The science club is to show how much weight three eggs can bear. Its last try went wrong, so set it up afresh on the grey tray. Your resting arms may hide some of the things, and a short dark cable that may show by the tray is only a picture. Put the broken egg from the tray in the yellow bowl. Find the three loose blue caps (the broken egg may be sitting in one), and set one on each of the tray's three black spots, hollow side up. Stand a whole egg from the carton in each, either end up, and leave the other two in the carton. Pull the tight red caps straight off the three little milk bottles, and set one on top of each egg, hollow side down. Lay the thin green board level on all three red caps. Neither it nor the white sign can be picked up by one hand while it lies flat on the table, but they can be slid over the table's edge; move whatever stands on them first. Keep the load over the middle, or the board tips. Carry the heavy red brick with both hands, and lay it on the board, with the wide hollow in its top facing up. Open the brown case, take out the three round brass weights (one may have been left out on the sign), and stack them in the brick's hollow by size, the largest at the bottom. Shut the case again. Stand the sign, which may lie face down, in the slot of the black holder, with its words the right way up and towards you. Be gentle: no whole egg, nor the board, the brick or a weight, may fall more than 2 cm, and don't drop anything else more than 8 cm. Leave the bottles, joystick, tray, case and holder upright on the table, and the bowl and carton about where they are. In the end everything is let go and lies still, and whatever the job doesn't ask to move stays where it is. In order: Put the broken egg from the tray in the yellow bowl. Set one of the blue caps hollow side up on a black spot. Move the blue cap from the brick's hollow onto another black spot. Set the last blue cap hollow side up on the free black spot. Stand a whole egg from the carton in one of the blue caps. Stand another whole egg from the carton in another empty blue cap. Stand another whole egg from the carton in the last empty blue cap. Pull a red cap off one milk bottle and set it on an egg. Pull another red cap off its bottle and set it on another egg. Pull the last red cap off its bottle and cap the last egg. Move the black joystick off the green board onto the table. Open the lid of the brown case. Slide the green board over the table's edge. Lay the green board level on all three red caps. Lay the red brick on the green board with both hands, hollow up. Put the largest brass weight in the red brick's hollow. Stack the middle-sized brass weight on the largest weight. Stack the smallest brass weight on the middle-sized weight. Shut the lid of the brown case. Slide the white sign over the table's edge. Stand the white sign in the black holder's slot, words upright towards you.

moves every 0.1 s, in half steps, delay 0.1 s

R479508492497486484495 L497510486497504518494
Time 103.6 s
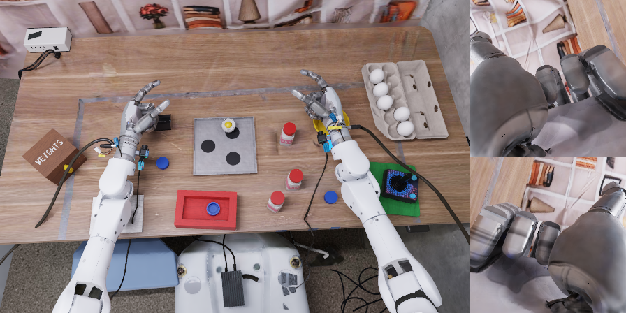C568 R544724393408494539466461415094e592705254 L450721383591495541465543583094e419703241

R455518484494474469495 L494518471493508536494
R437518481495466456490 L489526459490512549490
R421520478496462450492 L496530452489514557493
R414522475496464444489 L496530448489514561490
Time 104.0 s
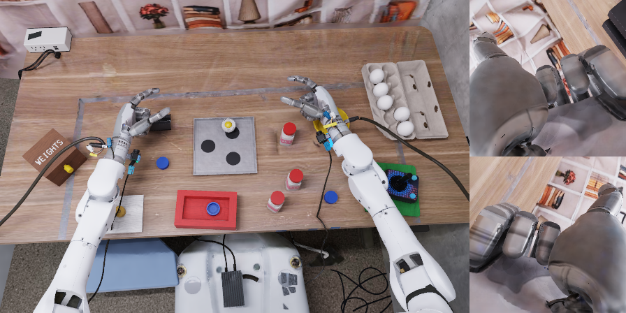C568 R536729389404518522473464411083e597700257 L448726377591523535459537583082e410698237

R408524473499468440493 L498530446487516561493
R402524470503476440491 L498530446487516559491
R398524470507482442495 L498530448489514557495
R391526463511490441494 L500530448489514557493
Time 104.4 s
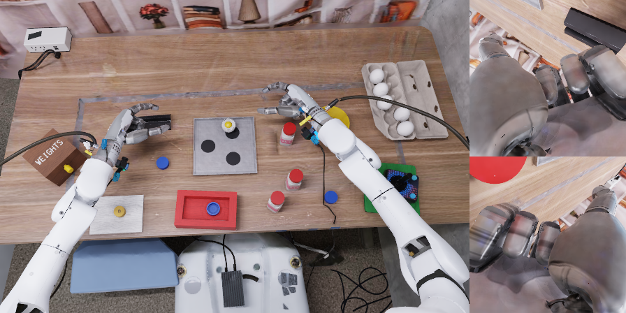C568 R519736384419558505476475406069e600694265 L446732368575563523453525585068e396687231

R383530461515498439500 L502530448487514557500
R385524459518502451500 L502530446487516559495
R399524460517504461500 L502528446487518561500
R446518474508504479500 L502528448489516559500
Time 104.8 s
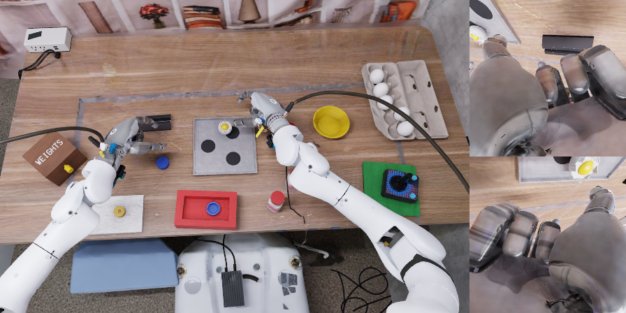C568 R501742379448584514468496405064e591695272 L444740357542590510453512588059e389677231

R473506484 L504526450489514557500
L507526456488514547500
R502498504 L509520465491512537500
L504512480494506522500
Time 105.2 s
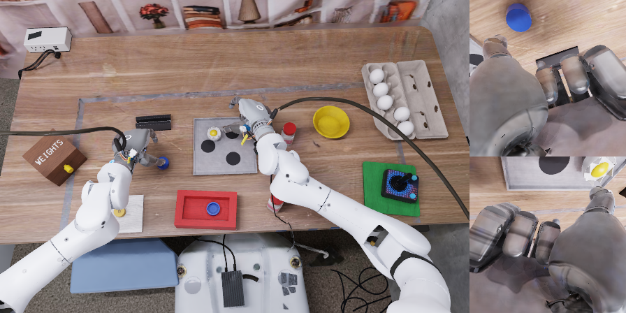C568 R495744376453587516468500405064e586696274 L443745349506600501459501591058e388674235

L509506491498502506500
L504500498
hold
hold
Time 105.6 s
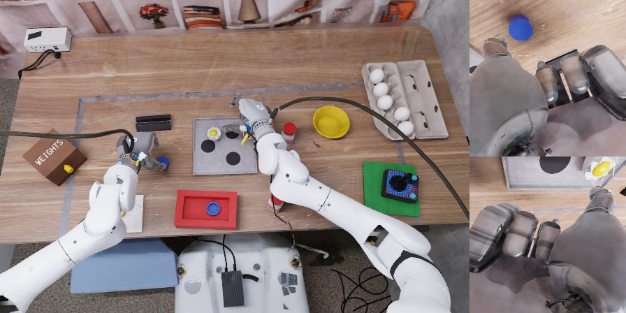C568 R496744377453587516467500405064e586696274 L444746347500600500461500592058e388674237

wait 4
R473498484500494500500
R448498468500486500500
R435496459500484500500
R439496461500484500500
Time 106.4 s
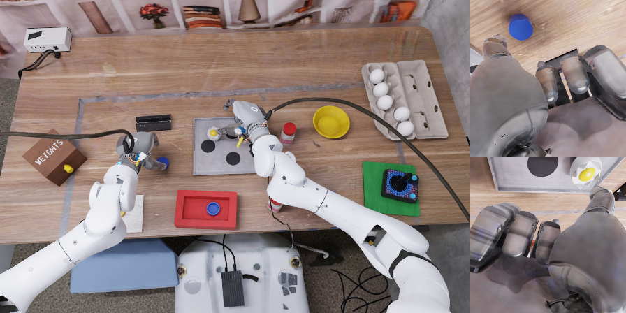C568 R490743373452587514472500404064e585696274 L444746347500600500461500592058e388674237

R462496475500490502500
R485498489
hold
hold
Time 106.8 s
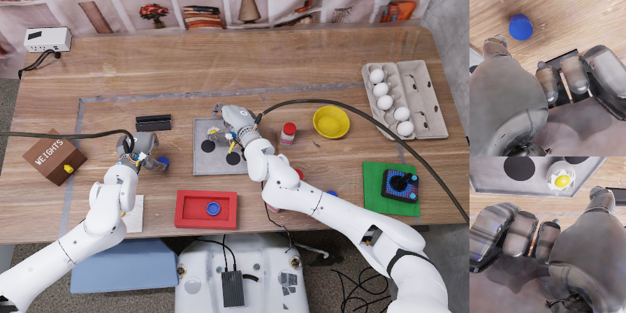C568 R484743369451586512478501402064e584696275 L444746347500600500461500592058e388674237

hold
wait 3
R502532500 L502532498
R502566500 L504564496
R506580496 L505578490
